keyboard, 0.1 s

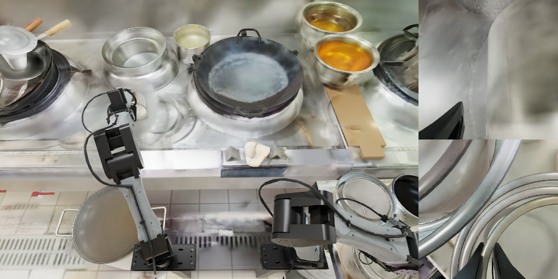R 451 769 138, 25 90 36, 74 6 -67, 10. L -402 788 683, -37 64 67, 92 33 19, 43. Camera 859, -2 83 56, 100 3 0

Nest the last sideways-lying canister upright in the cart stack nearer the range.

R> r1 z16 L> x43
